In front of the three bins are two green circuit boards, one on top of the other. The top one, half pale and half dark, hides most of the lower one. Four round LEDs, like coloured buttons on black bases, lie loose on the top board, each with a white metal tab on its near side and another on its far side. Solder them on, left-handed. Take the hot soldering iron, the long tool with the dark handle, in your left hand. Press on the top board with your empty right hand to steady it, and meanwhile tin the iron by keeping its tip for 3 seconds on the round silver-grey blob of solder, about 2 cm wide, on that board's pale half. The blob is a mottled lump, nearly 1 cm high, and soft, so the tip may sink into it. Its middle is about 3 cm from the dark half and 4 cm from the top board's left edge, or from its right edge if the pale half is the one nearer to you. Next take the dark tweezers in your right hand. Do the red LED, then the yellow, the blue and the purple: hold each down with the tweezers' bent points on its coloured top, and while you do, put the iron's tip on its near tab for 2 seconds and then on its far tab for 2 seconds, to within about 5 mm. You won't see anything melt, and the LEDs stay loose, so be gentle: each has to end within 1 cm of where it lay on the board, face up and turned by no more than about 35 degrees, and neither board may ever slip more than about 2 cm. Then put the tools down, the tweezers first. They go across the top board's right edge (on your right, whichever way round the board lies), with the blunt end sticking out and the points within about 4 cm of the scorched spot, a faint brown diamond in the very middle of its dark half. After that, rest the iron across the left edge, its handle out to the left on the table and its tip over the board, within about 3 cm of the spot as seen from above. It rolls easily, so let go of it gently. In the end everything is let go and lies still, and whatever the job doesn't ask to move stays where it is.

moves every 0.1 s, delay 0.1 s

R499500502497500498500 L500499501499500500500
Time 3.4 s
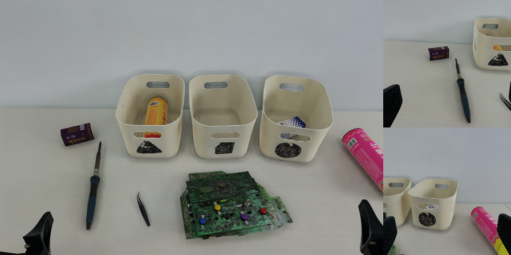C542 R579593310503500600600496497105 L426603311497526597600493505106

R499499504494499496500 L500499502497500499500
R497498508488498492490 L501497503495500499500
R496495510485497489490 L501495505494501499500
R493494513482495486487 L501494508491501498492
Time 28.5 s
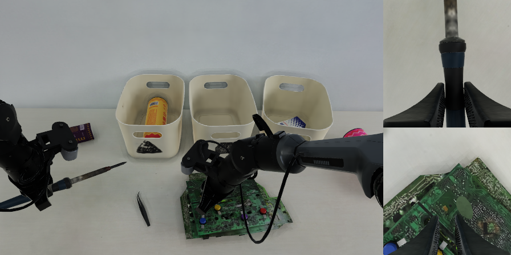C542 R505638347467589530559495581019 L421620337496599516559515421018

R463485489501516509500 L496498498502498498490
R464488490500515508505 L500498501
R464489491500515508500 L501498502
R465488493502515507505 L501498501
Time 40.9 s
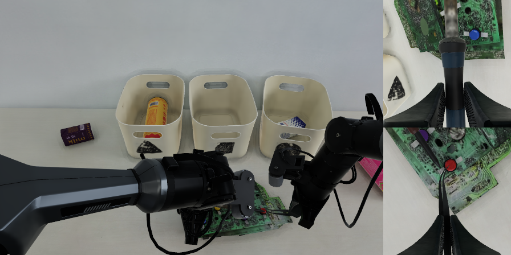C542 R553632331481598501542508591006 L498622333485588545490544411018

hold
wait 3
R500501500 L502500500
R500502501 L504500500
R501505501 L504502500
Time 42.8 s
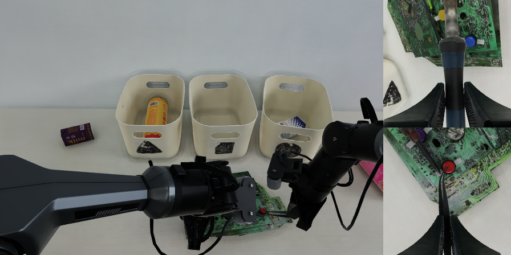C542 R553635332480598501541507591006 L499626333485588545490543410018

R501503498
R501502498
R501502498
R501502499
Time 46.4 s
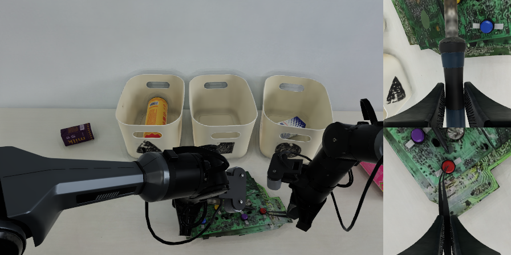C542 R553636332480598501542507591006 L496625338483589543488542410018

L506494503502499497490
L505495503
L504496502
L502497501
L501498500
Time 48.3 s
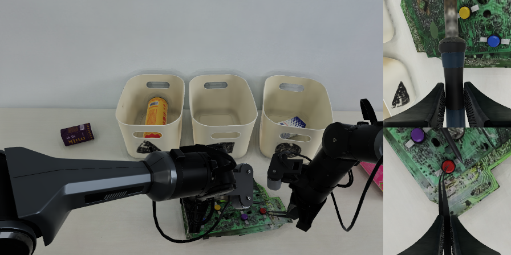C542 R553636332480598501542507591006 L499625340485588545490544411018

L498504499
L498502499
hold
hold
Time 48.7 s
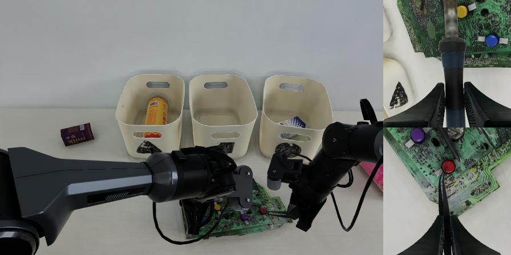C542 R553636332480598501542507591006 L499626339485588545490544411018

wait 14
L500496500
L500493500
L498487500
L497480499499500499490
R500496500 L493478499
R500492500 L490479498498499498490
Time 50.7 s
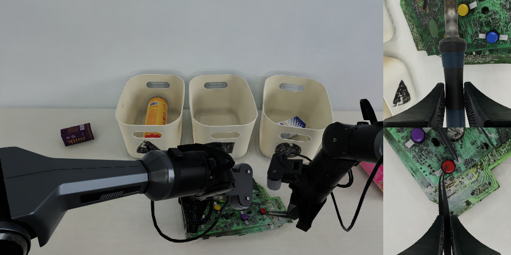C542 R553636332480598501542507591006 L499622339486588545489544411018

R495485500 L486486496497497498490
R491477501 L482492494496496499490
R478477503500500500495 L472498488495494500490
R464480506501500500495 L463500484493492500490
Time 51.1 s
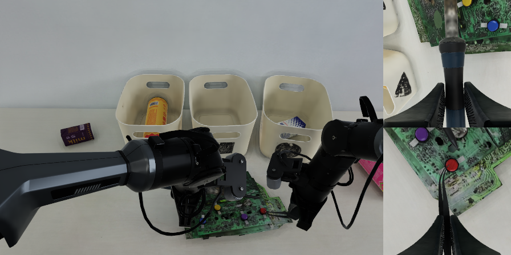C542 R551633331482598499542509590006 L493618338487590542493542409018

R468485506 L469500486494493500490
R466490505500501500495 L468500485494493500490
R463492504500501499495 L466500484494493499490
R463492505 L465500484494492499490
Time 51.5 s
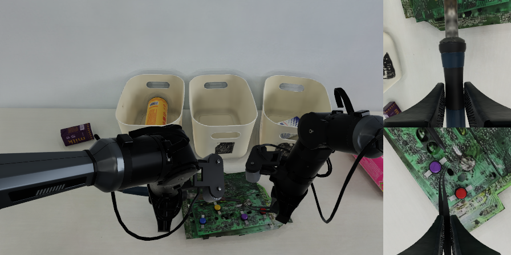C542 R540631332483599498542509590006 L482618334484592536501537407018

R465493504500502500495 L470501486494493500490
R471494504 L477502487495494500490
R475494504 L481503489496496500490
R481494504 L486502491496497500490
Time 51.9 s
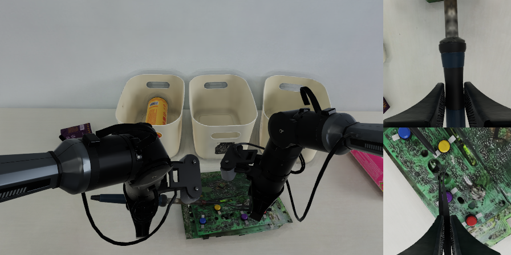C542 R531631333484599497543509590006 L473618330482593531507533406018

R487496504 L494504495498498501490
R492497503 L501506497
R494498503 L503508498
R494497504 L503509498499500501490
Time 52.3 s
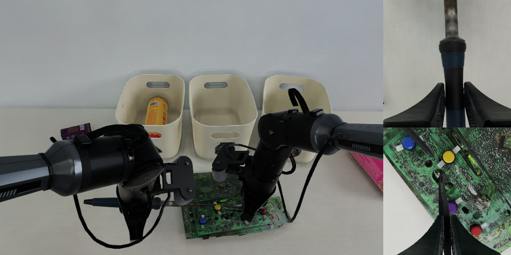C542 R529632333485599496543510590006 L472619330481594530509532406018

R495498503 L504510499
R495499504 L506510500500501501490
R495499504 L507509500
R495498504 L505507500
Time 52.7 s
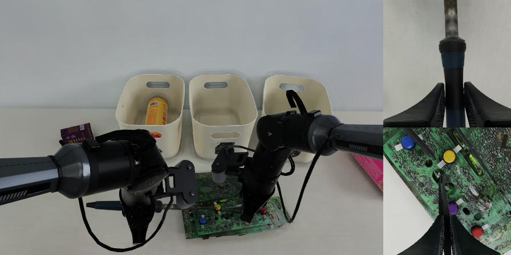C542 R529634333485599496543510590006 L473621329480593529509532406018

R495496503 L503504500
R495495503 L501503500
R495495503 L501503499
R496495503 L501503499
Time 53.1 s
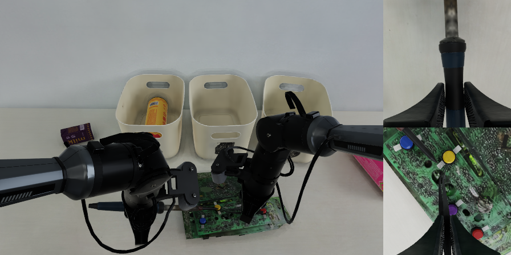C542 R528634333485599496543510590006 L473622329480593530508532406018

R497495503 L501503499
R498495502 L501503500
R498496502 L501502500
R498497502
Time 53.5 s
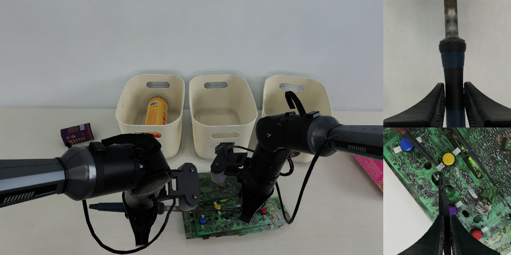C542 R528634333485599497543509590006 L473623329480593529508532405018

R499498501
R499498501
hold
hold
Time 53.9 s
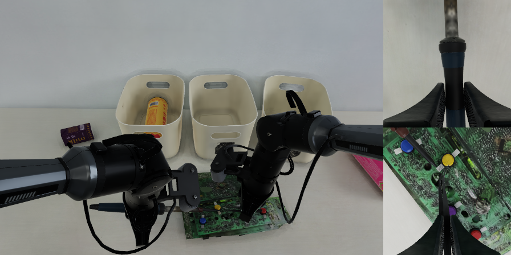C542 R528633334484599498543509590006 L473623329480593529508532405018

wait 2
R499501500 L501500500
R498502500 L502500501
R498504500 L502501501
R498506500 L503502501
R499508500 L503503502
R500510499 L502504502
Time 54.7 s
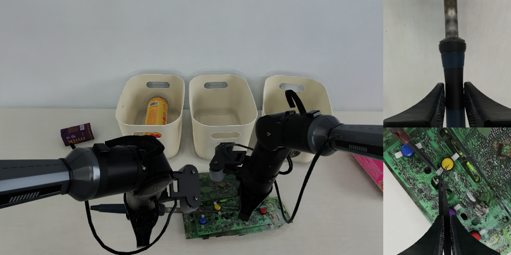C542 R527633334483599499543508590006 L474624329479593529508531405018

R501510498 L501505501
R501510497 L500506500
R502509496498500498495 L499505500
R502508496497500498495 L500504500
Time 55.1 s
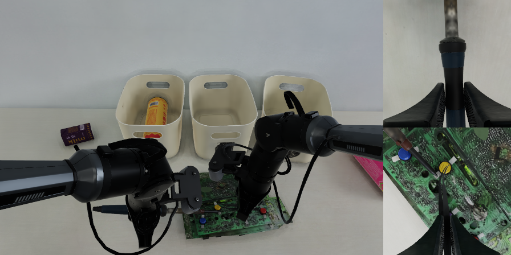C542 R526634335483599500543508590006 L474626329480593529508532405018

R503507496497500498495 L500502500
R503507496
R502505497
R502503497
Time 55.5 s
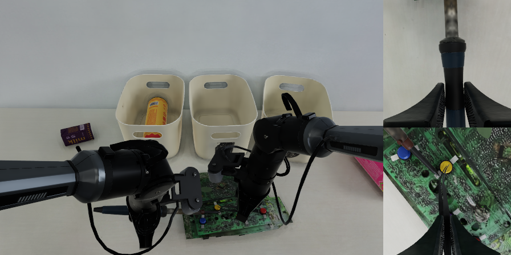C542 R526635335484599498543509590006 L474626330480593530508532406018

R502502498
R502501498
R501501499
R501501499
R501501499
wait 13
L499496499
L498493499
L493489501499499499490
L488486504
L486489509499498498490
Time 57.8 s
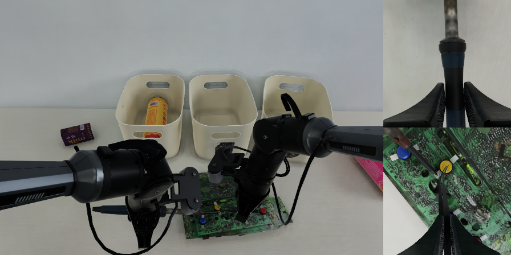C542 R526635335484599498543509590006 L473625330480593529507532405018

L487493512499498498490
L491496512499498497490
L496495511500499497490
L499495511
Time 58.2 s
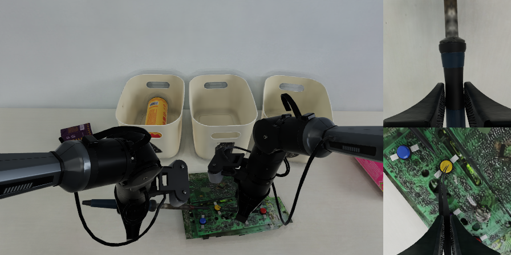C542 R527635335484599498543509590006 L468624333479594527508529405018

L504495509502500498490
L507497508
L510499507502500499490
L511499508503500499490
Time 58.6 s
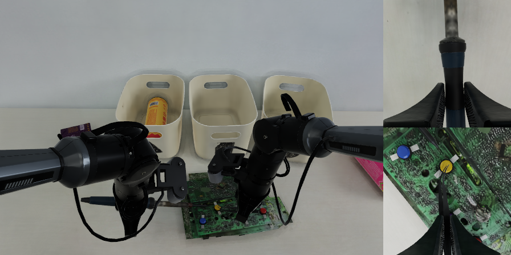C542 R527635335484599498543509590006 L468624334479594527508529405018

L511499508503500499490
L509498507503500499490
L508497507503500498490
L507496506503500498490
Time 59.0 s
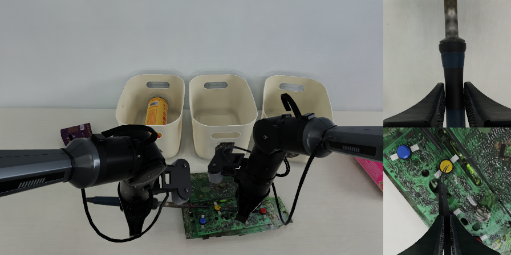C542 R527635335484599498543509590006 L469625334477593528507530405018

L506496506502500498490
L506496505502500498490
L506496505502500497490
L504496504
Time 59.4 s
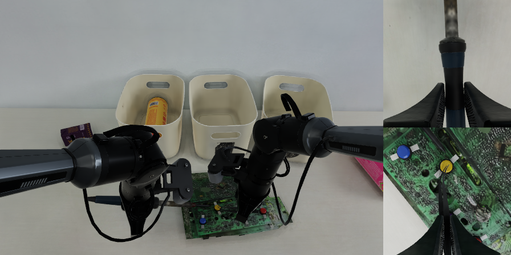C542 R527635335484599498543509590006 L470625335478593529507531405018

L503497503
L501498502
hold
hold
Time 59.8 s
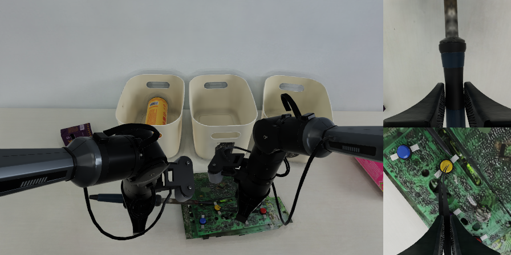C542 R527635335484599498543509590006 L471625336479593530507532405018

hold
L501499500
L502500501
L503501501
L502503501
L501505500
L501507500
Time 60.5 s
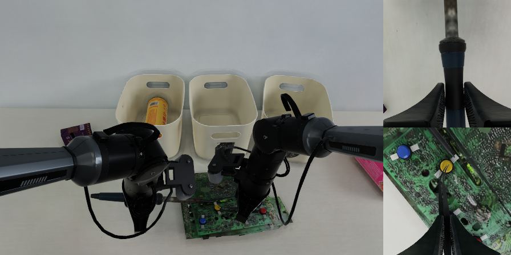C542 R527635335484599498543509590006 L472624336480593530507532406018

L500508499
L499508499
L498507499
L497506498
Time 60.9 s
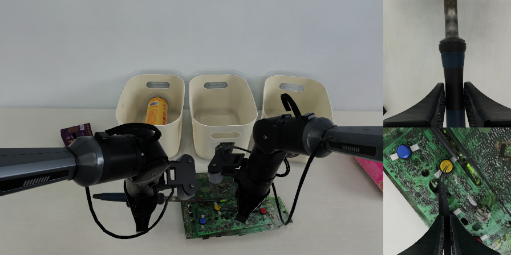C542 R527635335484599498543509590006 L473625337481593531508533406018

L497506498
L497506498
L497505498
L497504498
L498503498
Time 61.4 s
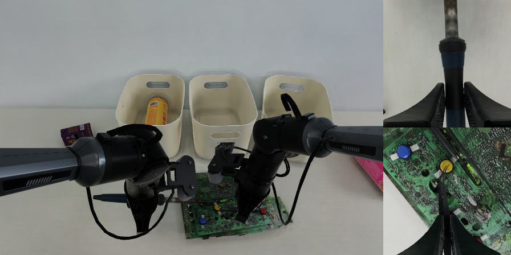C542 R527635335484599498543509590006 L472626336480593530508532406018

L498502499
hold
hold
hold
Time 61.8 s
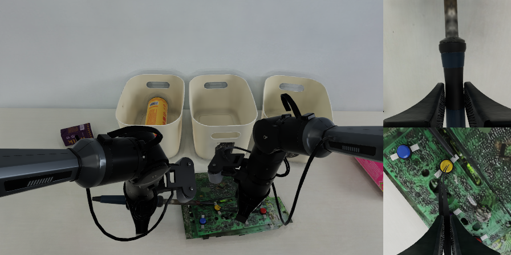C542 R527635335484599498543509590006 L472626336480593530508532405018

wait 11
L500496500
L500493500
L498486499
L497480499500499500490
R500496500 L494477498499499498490
R500492500 L491477497499499497490
R498484497 L488483494498499497490
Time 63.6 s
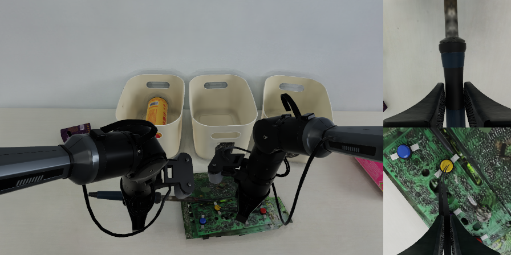C542 R527635334484599497543510590006 L470622336480594529508531405018

R495477496 L488488491497500498490
R486477491502499501495 L482492483494503498490
R480479489504499502495 L478494477492505498490
R482484493505499502495 L482495480493505499490
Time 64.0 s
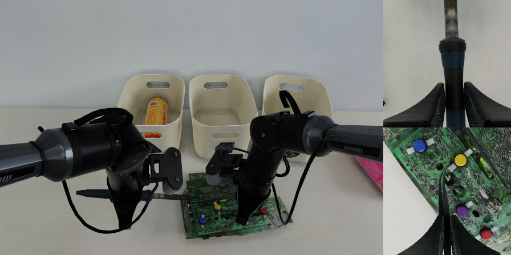C542 R525632330486599494543512590006 L466619334483595527508529405018

R483488493504500502495 L486497482494505499490
R485491493504500502495 L489498484494505499490
R486492494504501502495 L489499484494504499490
R489495497504500502495 L496501490496503500490
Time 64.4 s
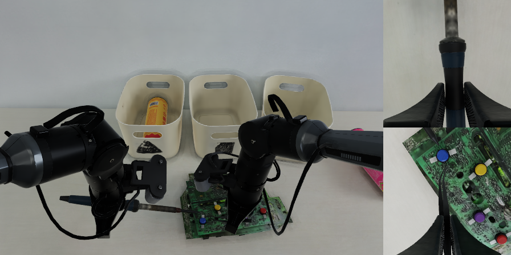C542 R520631325487599494541511590006 L460618328484596521501522402018

R493497502504501502495 L502503494
R495498505504501503495 L505504497500502501490
R495498506504501503495 L505505498
R494498507504500503495 L506507498
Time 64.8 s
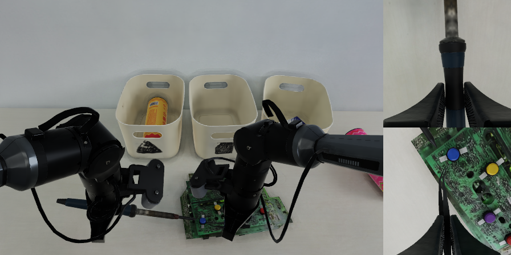C542 R520632323488599493542511590006 L460620326484597520500520402018

R494499508504500503495 L507507501
R494500508504501503495 L507506502
R494499508504501503495 L505504501
R494497507504501503495 L504501500
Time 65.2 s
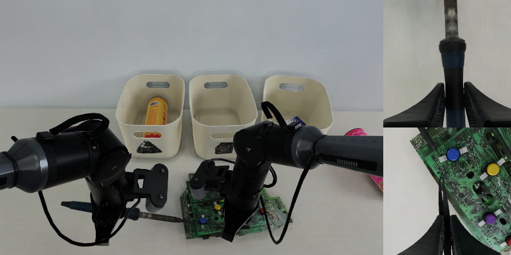C542 R519632323488599493542511590006 L461622327483597520499520402018

R494496507504500503495 L503500500
R495496507504500503495 L502500500
R495496507504501503495 L502500500
R496496506503501503495 L502500500
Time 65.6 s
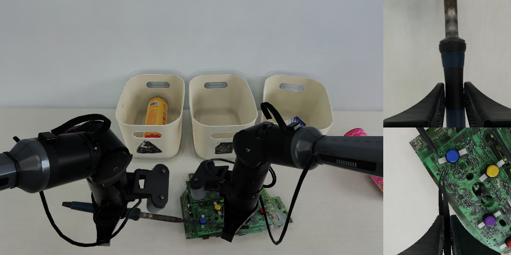C542 R519633324488599494542510590006 L462622327483597520499520402018

R497497504502500502495 L502500500
R498497503
R499497502
R499497501
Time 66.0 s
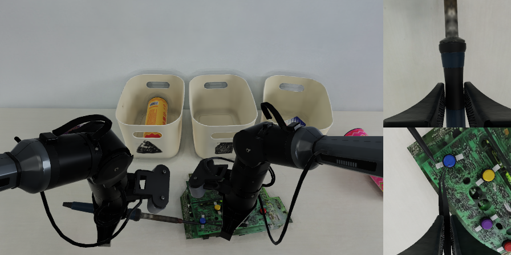C542 R518633325487599496542509590006 L462622327483597520499520402018

R499498501
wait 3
R499500501 L502500500
R499501501 L503500500
R499503501 L503501501
